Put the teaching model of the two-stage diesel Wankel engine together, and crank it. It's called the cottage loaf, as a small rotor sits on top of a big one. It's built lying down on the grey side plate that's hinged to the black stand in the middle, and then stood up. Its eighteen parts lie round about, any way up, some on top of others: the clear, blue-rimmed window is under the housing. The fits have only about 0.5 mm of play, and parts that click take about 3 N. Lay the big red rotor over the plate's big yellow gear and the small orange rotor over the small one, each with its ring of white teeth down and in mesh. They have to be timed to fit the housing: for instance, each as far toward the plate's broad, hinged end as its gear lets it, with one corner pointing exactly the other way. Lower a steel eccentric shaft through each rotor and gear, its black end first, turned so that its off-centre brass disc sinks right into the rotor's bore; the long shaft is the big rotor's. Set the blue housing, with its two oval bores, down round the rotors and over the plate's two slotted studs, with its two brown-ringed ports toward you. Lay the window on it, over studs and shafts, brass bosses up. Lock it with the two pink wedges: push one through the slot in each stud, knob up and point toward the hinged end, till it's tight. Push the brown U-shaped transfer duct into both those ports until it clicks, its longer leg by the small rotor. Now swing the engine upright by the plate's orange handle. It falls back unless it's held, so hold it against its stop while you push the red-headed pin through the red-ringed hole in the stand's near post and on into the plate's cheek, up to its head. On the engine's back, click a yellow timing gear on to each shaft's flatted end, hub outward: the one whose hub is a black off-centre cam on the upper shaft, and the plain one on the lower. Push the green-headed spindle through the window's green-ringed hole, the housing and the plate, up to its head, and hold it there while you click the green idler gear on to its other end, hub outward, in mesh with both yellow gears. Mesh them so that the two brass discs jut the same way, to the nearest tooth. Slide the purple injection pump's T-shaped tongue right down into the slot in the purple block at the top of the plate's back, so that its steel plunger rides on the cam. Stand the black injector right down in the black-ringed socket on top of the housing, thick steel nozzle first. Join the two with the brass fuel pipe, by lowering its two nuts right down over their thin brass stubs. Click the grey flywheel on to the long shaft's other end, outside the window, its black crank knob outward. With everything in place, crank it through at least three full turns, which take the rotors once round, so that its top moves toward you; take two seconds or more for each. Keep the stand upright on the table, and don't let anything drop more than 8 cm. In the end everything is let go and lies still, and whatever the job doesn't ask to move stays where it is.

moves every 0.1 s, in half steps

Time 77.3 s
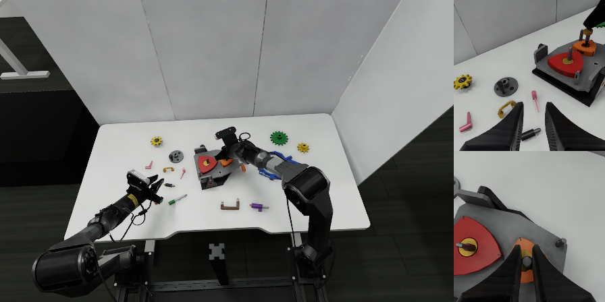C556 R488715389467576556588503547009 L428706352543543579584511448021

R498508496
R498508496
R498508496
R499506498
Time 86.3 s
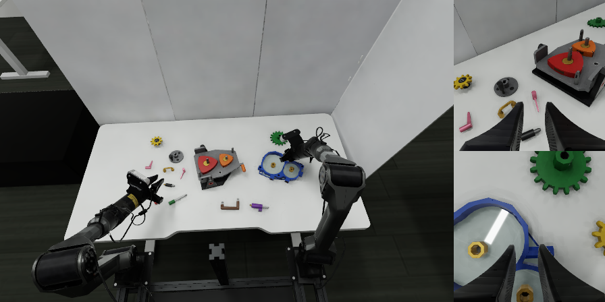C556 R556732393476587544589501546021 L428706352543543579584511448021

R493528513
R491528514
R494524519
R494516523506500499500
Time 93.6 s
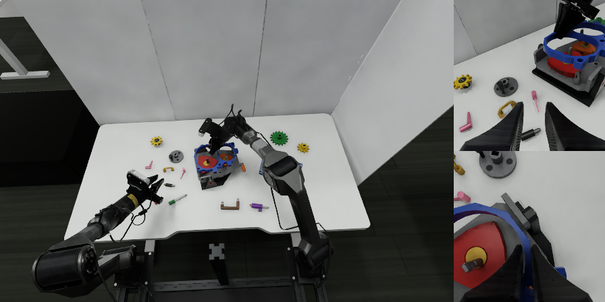C556 R472720397453586518539502592007 L428706352543543579584511448021

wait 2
R502502499499502498494
R504504495499504498494
R503508496
R504512498
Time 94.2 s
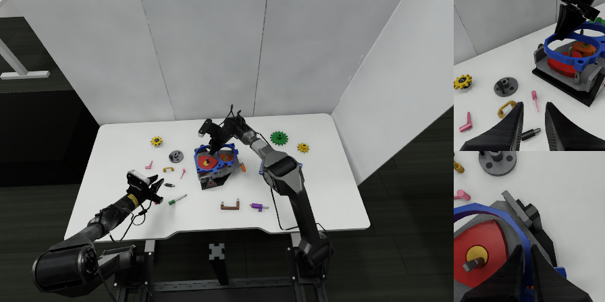C556 R472721397454587518540502592007 L428706352543543579584511448021

R503508501
R502504504
hold
hold
hold
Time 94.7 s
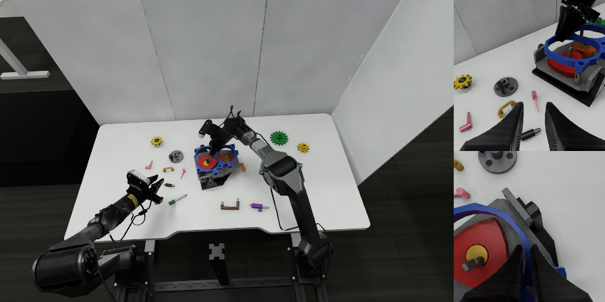C556 R473722396454587517540503592007 L428706352543543579584511448021

hold
hold
hold
hold
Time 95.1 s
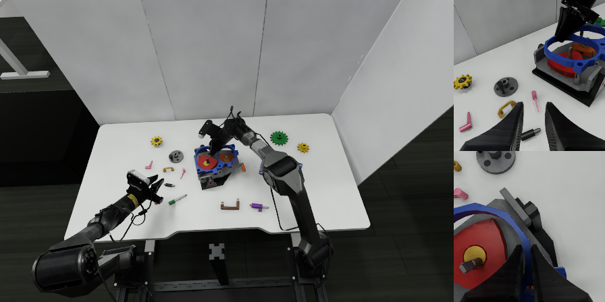C556 R473722397454587518540502591007 L428706352543543579584511448021

hold
hold
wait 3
R500504500
R500506500
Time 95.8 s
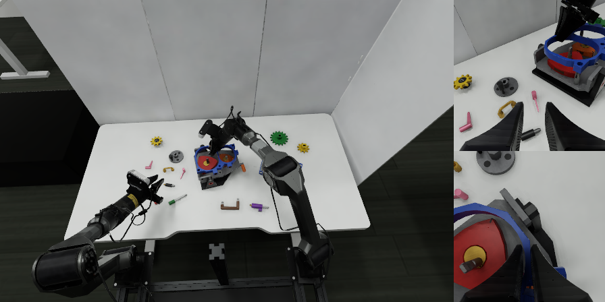C556 R473722397454587518540502591007 L428706352543543579584511448021

R498508501
R498510501
R498514501
R498520501
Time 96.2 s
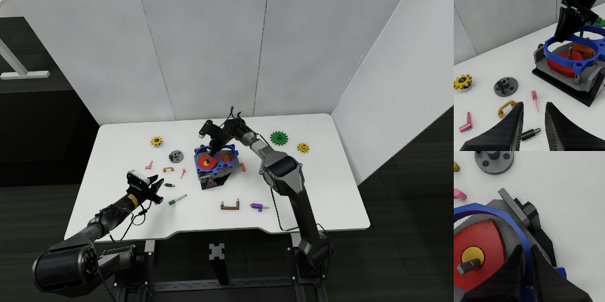C556 R473723397454587519541501591007 L428706352543543579584511448021

R497520499
R497522499
R499526498
R500526500
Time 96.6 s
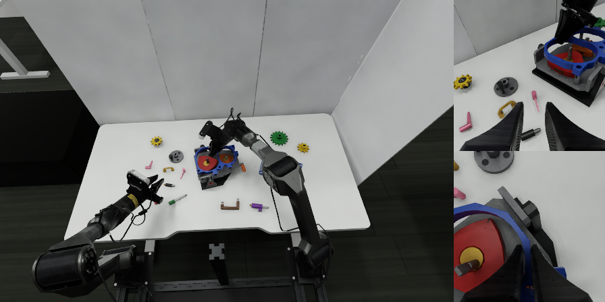C556 R473724397454586519541501591007 L428706352543543579584511448021

R498528501
R497530499
R497528499
R497528499
